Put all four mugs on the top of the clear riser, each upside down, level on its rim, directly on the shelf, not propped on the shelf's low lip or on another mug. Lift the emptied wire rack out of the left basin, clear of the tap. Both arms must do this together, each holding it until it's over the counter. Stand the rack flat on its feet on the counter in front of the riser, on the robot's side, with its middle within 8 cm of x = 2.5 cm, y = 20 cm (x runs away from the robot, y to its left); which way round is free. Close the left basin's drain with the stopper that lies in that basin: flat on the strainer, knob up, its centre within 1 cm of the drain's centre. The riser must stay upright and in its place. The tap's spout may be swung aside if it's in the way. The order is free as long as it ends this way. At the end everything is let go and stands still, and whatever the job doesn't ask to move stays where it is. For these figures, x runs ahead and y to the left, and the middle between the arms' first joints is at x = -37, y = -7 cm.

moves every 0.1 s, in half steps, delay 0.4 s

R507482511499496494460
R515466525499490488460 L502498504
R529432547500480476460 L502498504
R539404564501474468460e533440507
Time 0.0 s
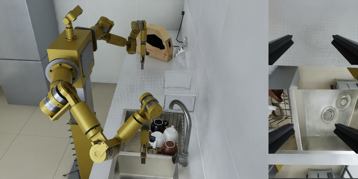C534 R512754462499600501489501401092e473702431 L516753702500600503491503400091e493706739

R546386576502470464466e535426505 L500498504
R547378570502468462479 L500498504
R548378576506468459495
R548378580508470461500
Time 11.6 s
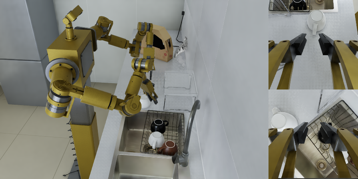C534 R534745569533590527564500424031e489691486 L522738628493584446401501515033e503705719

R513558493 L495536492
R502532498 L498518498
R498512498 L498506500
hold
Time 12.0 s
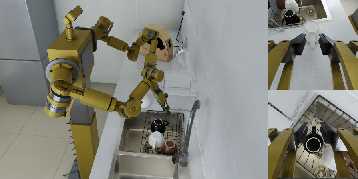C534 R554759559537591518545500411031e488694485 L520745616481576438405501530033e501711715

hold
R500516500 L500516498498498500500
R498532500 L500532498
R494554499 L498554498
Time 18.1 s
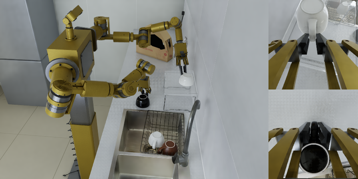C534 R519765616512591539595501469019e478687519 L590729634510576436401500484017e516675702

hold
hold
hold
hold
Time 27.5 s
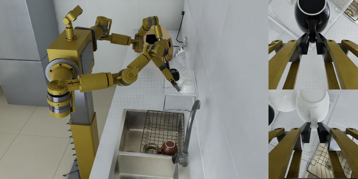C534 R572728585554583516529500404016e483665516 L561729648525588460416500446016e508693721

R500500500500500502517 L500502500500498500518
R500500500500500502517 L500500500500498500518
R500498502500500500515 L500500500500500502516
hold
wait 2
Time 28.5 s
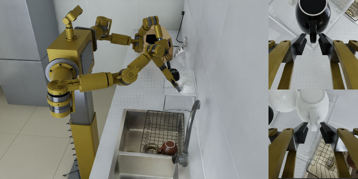C534 R573728585554583516528500404031e483664516 L562729648526588461416500445031e508693721

R485458495 L496488502
R473428491 L496476504
R460408484 L497466508
R441436472500496500500 L495452511
R424474461498494504500 L493444513
R406518443497492506500 L491444511
R389536439497490506500 L487450509500502498500
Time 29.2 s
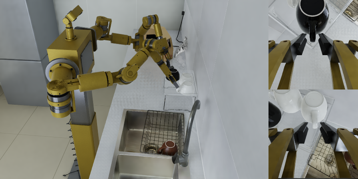C534 R567718584553583516529500404031e485662513 L561726649525589461416500445031e508691721

R401554415497490508500 L483466508500506498500
R414560402497490508500 L479478506502506500500
R450566382495494507500 L473496507502508502500
R479570371497494506500 L468506503502510500500
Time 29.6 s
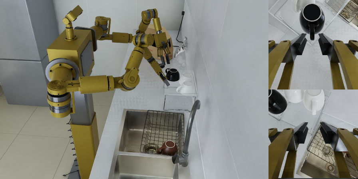C534 R548713576549585518533500406031e489666502 L558716651525589461416500445031e510685720

R500570363497496506500 L458520502502512502500
R514570358497498506500 L452528501504516502500
R518570358496498504500 L450532499504520502500
R516570356496498504500 L450534499504522504500
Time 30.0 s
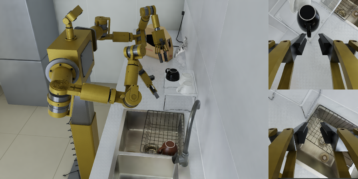C534 R533725556543588519541500409031e492679482 L553713652523589461413500450031e511683721

R514570356497498506500 L458528498506522503500
R516572354497500506500 L466522497506522501500
R513584370496500504500 L478514496504522502500
R507596385496500504500 L485510495504522504500
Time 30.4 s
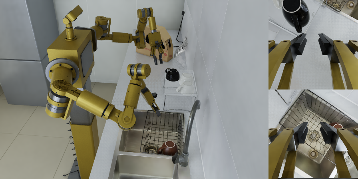C534 R534739529539590519545500411031e488689455 L543718652517590460408500461031e509686723

R499584428496502504500 L491510495504516502500
R496568460496504504500e472526481 L493510495504510500500
R497536490 L496508498
R496514496
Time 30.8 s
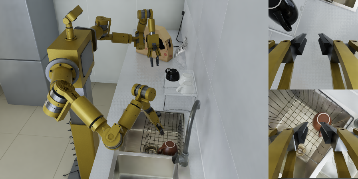C534 R537754505536591520548500413031e477694432 L537722652509592462403500477031e509688723

hold
hold
hold
R500526500500502500500
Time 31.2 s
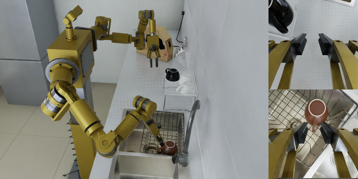C534 R537765498534592518547500412031e470698426 L536723652507593463401501484031e509688721

R500550502500504500500
R496568500
R494572501
R492562499
R492548499
R496526500
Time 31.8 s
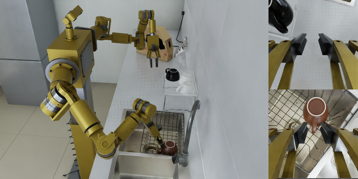C534 R538770498536592518546499411031e469700426 L536723652507593463401501484031e509688721

R496510500
hold
hold
hold
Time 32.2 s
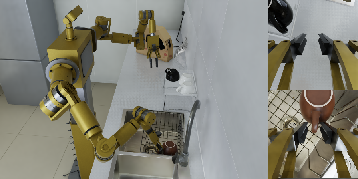C534 R538781498535592518546500411031e466705426 L536723652507593463401501484031e509688721

R500500500500502500468
R500500500500502500468
R500500500500500500479
R500500500500500500485
R500500500500500500485
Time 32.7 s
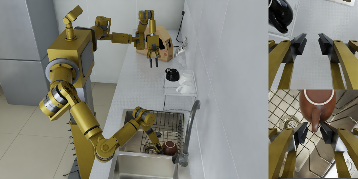C534 R538782498535592518545500411026e466705426 L536723652507593463401501484031e509688721

R500500500500500500485
hold
hold
R500478500
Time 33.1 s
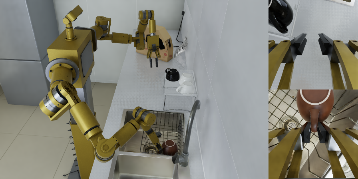C534 R538782498536592517545500411016e466705426 L536723652507593463401501484031e509688721

R500458500
R504418502
R506384501
R505364514
R501360528502496496490
R488372559502490496490
R476384585504488496490
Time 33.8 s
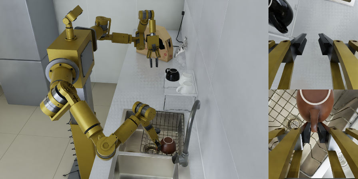C534 R535772498533593517546500411016e469701427 L536723652507593463401501484031e509688721

R466398606504484496490
R461408610502482496490
R459412617502482496490
R462414618504482496490
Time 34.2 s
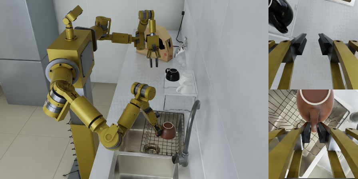C534 R533747504533593518548500412016e479690433 L536723652507593463401501484031e509688721

R476418625504480496490
R491424630502480496490
R513438633502482498490
R531450634504482498490
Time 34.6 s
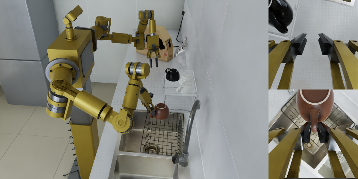C534 R524729525533592522557500418016e489682452 L536723652507593463401501484031e509688721

R553468625502486498490
R568482618502488498490
R578492613502488500490
R581496607500488502490
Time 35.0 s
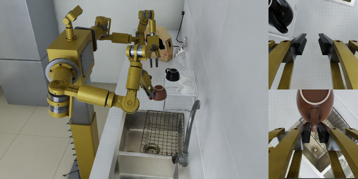C534 R525715551531591528567500426016e494672473 L536723652507593463401501484031e509688721

R576504599500490502490
R570512596502490500490
R543530570502494500490
R516544545
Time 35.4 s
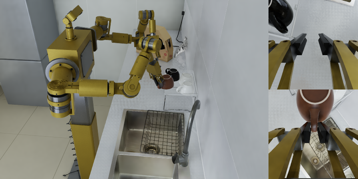C534 R542713574529590532574499433016e492664492 L536723652507593463401501484031e509688721

R508544521
R499536510
R500518502
R500506500
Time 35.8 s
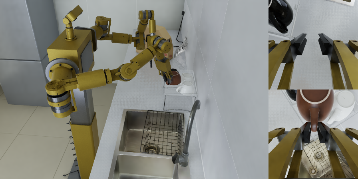C534 R556717590528590534578499437016e486654510 L536723652507593463401501484031e509688721

hold
hold
hold
R498512504
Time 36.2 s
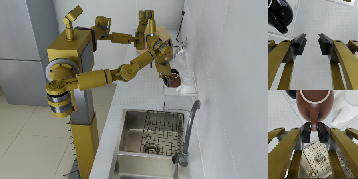C534 R556723592528590534578500437016e485655513 L536723652507593463401501484031e509688721

R499524506
R498530504
R498532500
R498520500
R500508498
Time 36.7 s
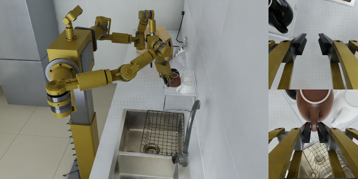C534 R556724593528590534578499437016e485656512 L536723652507593463401501484031e509688721

hold
hold
R500500500500498500530 L499502492500500500513
R500500500500498500530 L498506484500502500513
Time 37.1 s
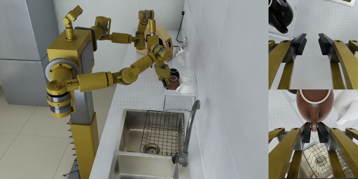C534 R555729593527590534578500438016e485661512 L536723652507593463401501484031e509688721

R500500500500500500526 L497512470502504500509
R502500500500500500507 L496516460
R498480496 L492524444502506498500
R493462491 L489530435504508498500
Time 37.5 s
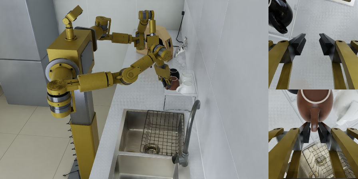C534 R555729593527590534579500438028e485660512 L536724651506593463401500484039e510688720

R488430483 L487532429506510499500
R483408476 L488532425506510497500
R472430461498492500500 L488532423504508498500
R457462450496486500500 L488534423504508498500
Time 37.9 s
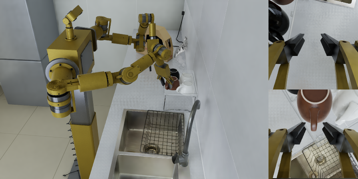C534 R555727592527590534579500438044e486659511 L535728642506593465401502487043e511689714

R444508425494482503500 L488534423504510498500
R431540410494476503500 L486534423504510498500
R439560392492476503500 L488534423506510497500
R450564382492478505500 L488532423506510497500
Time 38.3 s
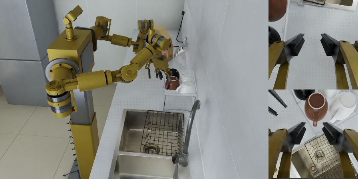C534 R548712587525590535581500441044e488656505 L533734626506594467400504493043e512691702

R474564376494482505500 L486530423504508498500
R491566372494484503500 L487532425504508498500
R503566369494488503500 L488532425504510496500
R511566368496492502500 L488532423504510496500
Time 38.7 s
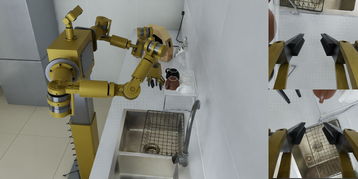C534 R534719569517592534590499456044e493668486 L532741611506595470400506500043e511692690

R515566368496492502500e474548400 L486532423504510498500
R515564368496492500500e469542407 L486532423506508497500
R513564370496492502500 L492534424506508495500
R513566368496492502500 L494536424504510496500
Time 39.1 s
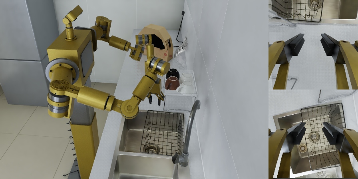C534 R532732544511594532595499468044e492679465 L530748595507596472401509506043e509691677

R513564370496494502500 L502538438502508498500
R513566368496492502500 L511540449502504498500
R527572387496494502500 L519538466
R539576406496498502500 L522534478502502500500e489482475
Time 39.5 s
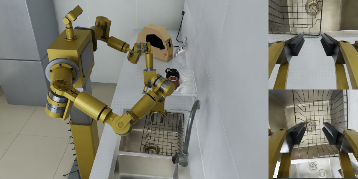C534 R534745518508595531597499477044e486686446 L528755579507596475401511513043e505690664

R537560446 L519526488e497482486
R532542477 L520514498
R518520494 L508506499
R504506502
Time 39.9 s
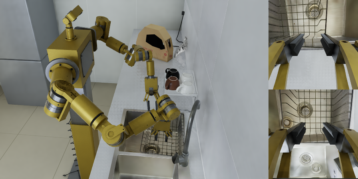C534 R539758494505596529599499484044e480689434 L531764570508597475402512516043e501688655

hold
hold
hold
R498510500 L502510500
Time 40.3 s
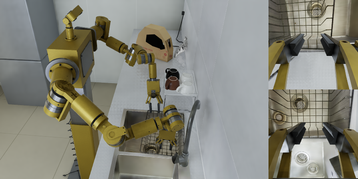C534 R544766488504596528599500483044e480691435 L534766569508597476402512516043e500686653

R496518498500498498500 L504522502
R496530496 L506532501
R498540496 L504542502
R498542498 L502542502
R496538500 L502540502e498506502
R496522500 L502522502e502498502
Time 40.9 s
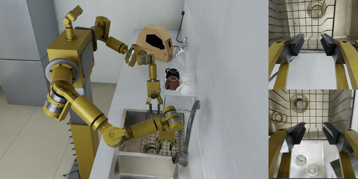C534 R544768489505596529599499484044e479692435 L535769569508597475402513516043e500687653

R498508500 L505506506
hold
hold
hold
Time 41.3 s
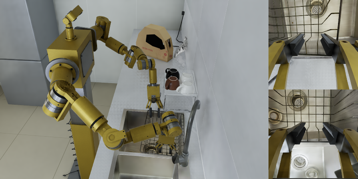C534 R544775489506596529599499484044e478695435 L535776568508597475402512517043e499690652

hold
R500500500500500500460 L500500500500500500460
R500500500500500500460 L500500500500500500460
R500500500500500502467 L500500500500500500468
R500500500500500502471 L500500500500502500471
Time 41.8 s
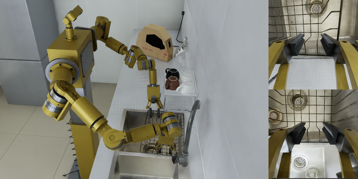C534 R544775489505596529599499484044e478695435 L535777568508597475402512517043e499689652

R500500502500500500471 L500500500500502500471
R500500500500500500471 L500500500500500498472
hold
hold
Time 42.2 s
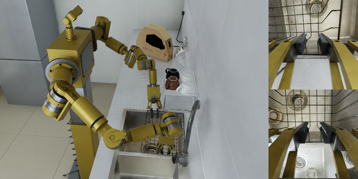C534 R544775489505596529599499484029e478695435 L535777568508597475402512517029e499690653

R494480499 L492480499
R488458497 L484458498
R477418494500496498490 L473416495500496500490
R471386493 L461384492
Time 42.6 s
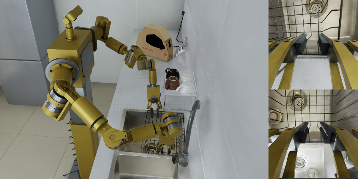C534 R544775489505596529599499484029e478695435 L535777569508597475402512517029e499689653

R455390492500494498490 L439386490498496502490
R435406496500494498490 L421402494499496506490
R404446504500494498490 L390442503501498512490e509470505
R380478510500494498490 L368474509502498516475e507490507
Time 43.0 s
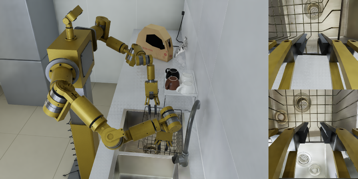C534 R539765489504596529599501484029e477692432 L529766569507597477402511515028e501685653

R378498530 L377492540501500510477
R389504555 L386498562500500504477
R421502594e526528542 L426502600500502502478
R452500619e557534587 L460502625498504500490
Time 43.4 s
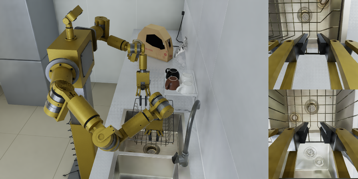C534 R522748490504596529599500488029e474686424 L510750570501598478401503512024e503679655

R482498646502500498474 L500502641
R501496653502500498475 L520502645500504500490
R507494656502500500475 L531502648
R507494656 L533502647500502500490
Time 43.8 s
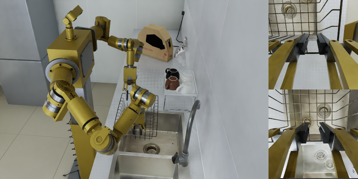C534 R503749504503596529599500487026e473689425 L490749585497598478401500512023e506684664

R507494656502500500490 L533502649
R505494654 L533502649498502498490
R503496654500500500490 L533502649500502500490e464534640
R501496655500502500490 L533504649500502500490e453532633
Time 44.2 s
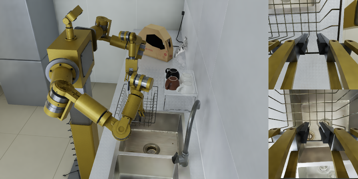C534 R503749533505596528599500484025e485693451 L493749614496598478401500516022e511691689

R497496655502504500490 L531506648500502500490
R495498655502506500490 L533506653500504500490
R489500650500508500490 L535508649500504500490
R483500648500510500490 L537510647502506500490e422504604
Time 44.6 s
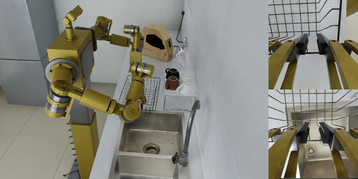C534 R507749563506596528598500481025e489691479 L499749645495598478402500521022e507695718

R481514614500508500490 L527524612502504500490e435512571
R482530580500504500490 L516538577500502502490
R490536541 L504542542
R490532519 L500538518
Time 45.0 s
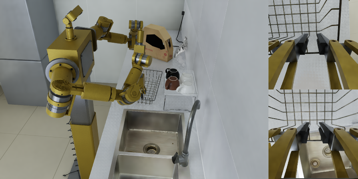C534 R508750593508596527596499474024e485686505 L506750675494597478404501528023e494698743

R496518504 L497522506
R498506502 L496508504
hold
hold
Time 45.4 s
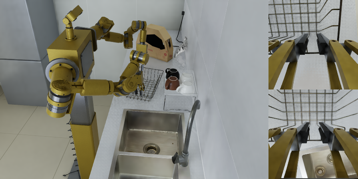C534 R507756606510596527595499469024e479683518 L510756688493597478405500532022e484700753

hold
R498498502502500500521 L500500500502498498523
R498498502502500500521 L500500500502498500523
R500500500500500500519 L500500500500500500521
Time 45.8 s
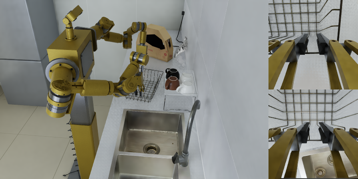C534 R507757606510596527595499470024e479684519 L510758688493597478405500532022e482700754

L500500500500500500505
hold
hold
hold
hold
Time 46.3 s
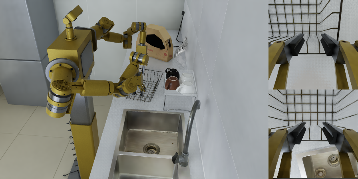C534 R506757607510596528595499470043e479685518 L510758688493597479405500530043e483700754

hold
R500480498 L500482502
R500460496 L500466504
R499424494 L506432503
R499398490 L508408503
R503412474500506500500 L521406508
R506440457498512500500 L526414516
R508480421494522501500 L528440521
